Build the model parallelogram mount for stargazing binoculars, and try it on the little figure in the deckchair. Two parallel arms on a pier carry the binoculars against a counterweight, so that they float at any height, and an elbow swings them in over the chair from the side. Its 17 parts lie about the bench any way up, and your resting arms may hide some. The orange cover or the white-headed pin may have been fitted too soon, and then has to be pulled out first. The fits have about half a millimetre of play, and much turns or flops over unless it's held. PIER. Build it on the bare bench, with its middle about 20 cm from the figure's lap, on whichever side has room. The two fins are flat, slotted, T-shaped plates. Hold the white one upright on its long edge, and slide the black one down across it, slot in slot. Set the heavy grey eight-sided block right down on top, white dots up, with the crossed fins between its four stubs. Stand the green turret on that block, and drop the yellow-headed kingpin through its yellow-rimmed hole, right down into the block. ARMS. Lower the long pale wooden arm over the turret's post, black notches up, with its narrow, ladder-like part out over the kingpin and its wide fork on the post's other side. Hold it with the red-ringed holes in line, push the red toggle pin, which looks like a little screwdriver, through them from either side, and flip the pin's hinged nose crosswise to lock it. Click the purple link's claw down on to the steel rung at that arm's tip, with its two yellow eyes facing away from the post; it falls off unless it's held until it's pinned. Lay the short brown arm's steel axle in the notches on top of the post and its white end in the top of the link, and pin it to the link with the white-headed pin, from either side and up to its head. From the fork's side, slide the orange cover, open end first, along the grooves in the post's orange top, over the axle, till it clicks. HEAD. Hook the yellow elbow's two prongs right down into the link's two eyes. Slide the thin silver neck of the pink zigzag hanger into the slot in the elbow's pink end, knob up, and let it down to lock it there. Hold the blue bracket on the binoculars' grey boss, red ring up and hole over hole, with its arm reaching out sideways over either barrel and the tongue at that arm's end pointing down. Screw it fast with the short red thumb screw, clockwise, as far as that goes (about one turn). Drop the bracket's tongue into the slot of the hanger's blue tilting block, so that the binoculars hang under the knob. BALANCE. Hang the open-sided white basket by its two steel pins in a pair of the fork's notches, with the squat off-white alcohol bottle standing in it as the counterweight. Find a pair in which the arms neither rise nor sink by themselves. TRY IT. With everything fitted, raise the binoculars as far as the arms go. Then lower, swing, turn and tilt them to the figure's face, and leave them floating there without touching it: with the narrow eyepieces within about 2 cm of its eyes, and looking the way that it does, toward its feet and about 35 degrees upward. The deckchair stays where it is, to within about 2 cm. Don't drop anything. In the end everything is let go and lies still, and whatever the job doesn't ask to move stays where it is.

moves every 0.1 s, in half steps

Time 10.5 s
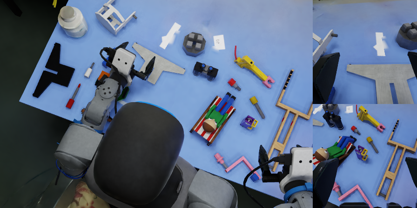C577 R571706273497559581600505501081e548701213 L489731342547531583587498451082e450723266

L500490500
L500480500
L500468500
L499460503
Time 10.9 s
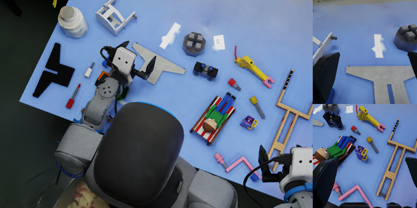C577 R571706273497559581600505501081e548701213 L490728342548531582587498450082e451724267

L497450503
L496442501
L494436500
L492438501
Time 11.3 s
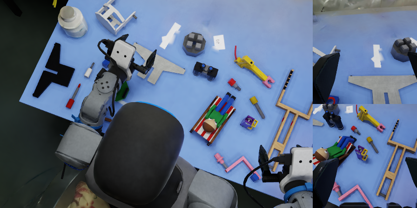C577 R571706273497559581600505501081e548701213 L490717342548530583587498450082e452724274

L481458506496504506500
L472482512492508507500
L452504521489514510500
L438512528486520509500
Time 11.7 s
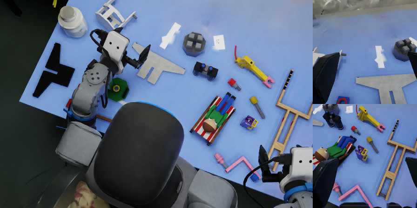C577 R571706273497559581600505501081e548701213 L485714345552535578583501444082e449721283

L417504529487524511500e396452523
L407488525487528506500e389436515
L405458512491532503500
L406436503491532499500
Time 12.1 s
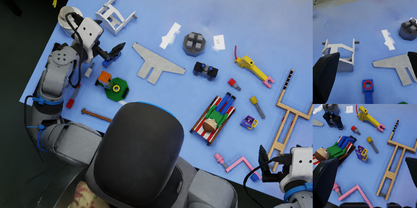C577 R571706273497559581600505501081e548701213 L470712347562546563571501429082e431711285

L414420489496532499500
L423412480497530499500
L442416478501526497500
L454422478503522497500
